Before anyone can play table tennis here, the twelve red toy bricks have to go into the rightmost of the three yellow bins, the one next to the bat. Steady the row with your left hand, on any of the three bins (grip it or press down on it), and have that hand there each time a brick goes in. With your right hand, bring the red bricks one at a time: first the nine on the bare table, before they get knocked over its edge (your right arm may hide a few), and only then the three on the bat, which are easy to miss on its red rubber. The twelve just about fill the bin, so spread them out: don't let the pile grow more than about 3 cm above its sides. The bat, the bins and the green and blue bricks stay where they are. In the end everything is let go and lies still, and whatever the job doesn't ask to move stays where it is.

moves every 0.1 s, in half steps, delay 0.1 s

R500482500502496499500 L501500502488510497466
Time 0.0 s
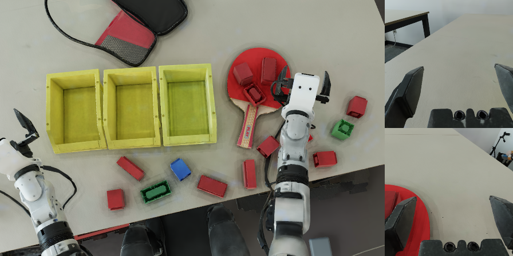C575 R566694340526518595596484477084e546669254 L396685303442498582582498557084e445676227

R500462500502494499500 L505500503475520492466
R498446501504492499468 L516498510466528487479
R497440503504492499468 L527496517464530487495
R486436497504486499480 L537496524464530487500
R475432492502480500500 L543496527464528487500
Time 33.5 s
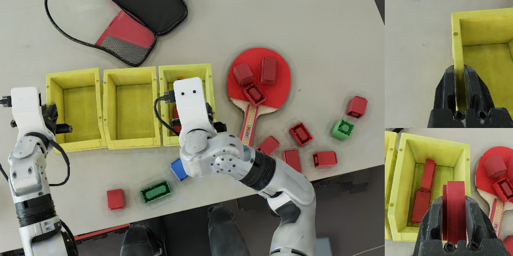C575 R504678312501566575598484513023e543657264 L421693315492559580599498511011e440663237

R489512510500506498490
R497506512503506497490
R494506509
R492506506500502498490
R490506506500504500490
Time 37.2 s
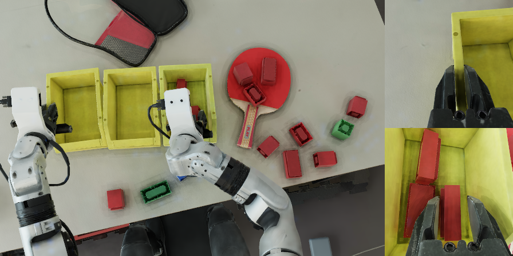C575 R502698314512567573597475507032e535665261 L421693315492559580599498511011e440663237

R500504498
hold
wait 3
R494462499506492501500
R486422498510484501500
R482408499517472504500
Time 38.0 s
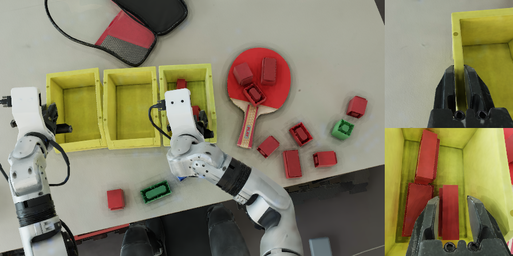C575 R502696314511566574596475508032e537665261 L421693315492559580599498511011e440663237

R480416499521464505500
R499432498521460507527
R512442495516458508527
R541462492508464508516
R558476490502470509500
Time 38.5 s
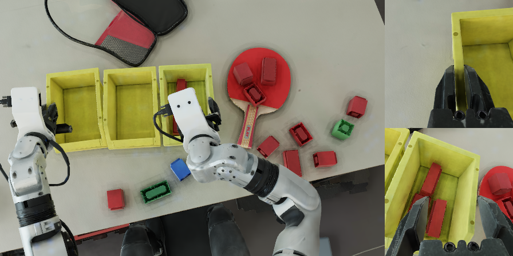C575 R503681314489556582592476530057e548659261 L421693315492559580599498511011e440663237

R568484493499476510500
R567486495499480510500
R569490495498482510500
R573490498498484510500
R547486502500490508500
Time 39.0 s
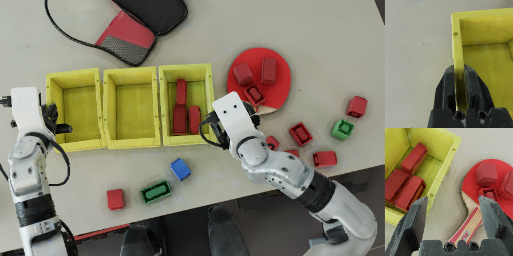C575 R520682310473559576587482546059e566652251 L421693315492559580599498511011e440663237

R547486502500494508500
R560494499494494507500
R585498497493496502500
R555490504
R553492503499500504500
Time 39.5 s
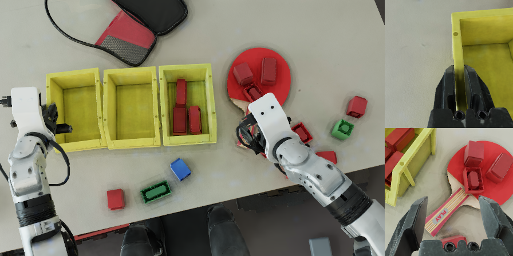C575 R533684308466564569585488552059e574644242 L421693315492559580599498511011e440663237

R563498497493502502500
R586504493490504499500
R558494500
R558496500496504501500
R564500494492506498500
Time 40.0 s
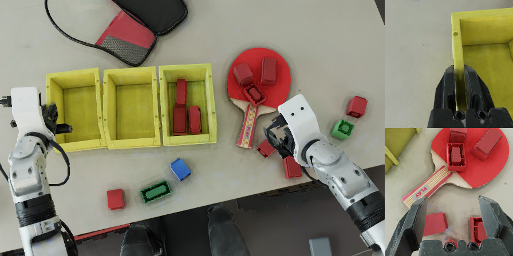C575 R545686305465568564585494553059e576638238 L421693315492559580599498511011e440663237

R579506489489508495500
R559500496492506498500e502492490
R546504499494504500500e501506494
R541512500494502500500
R542516498494502499500
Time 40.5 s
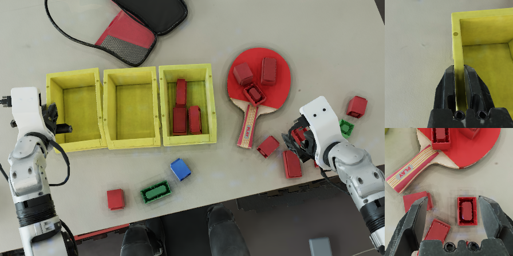C575 R556689303466573559585498552059e577636236 L421693315492559580599498511011e440663237

R536516497494502499500
R532512498
R527508501499502498500
R524508502499502498500
R523508500496500499500
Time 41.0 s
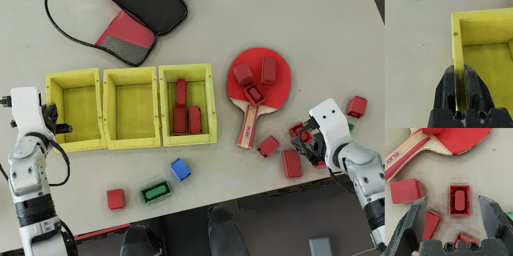C575 R561692302465576555585501553059e577638236 L421693315492559580599498511011e440663237

R523508500
R523506500
R518502501
R514496503
R512496503
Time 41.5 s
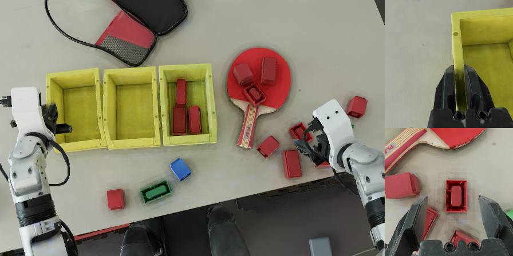C575 R562694301464576554584502554059e577640236 L421693315492559580599498511011e440663237

R512498503
R512498503
R512496503
R508496502
R506496501
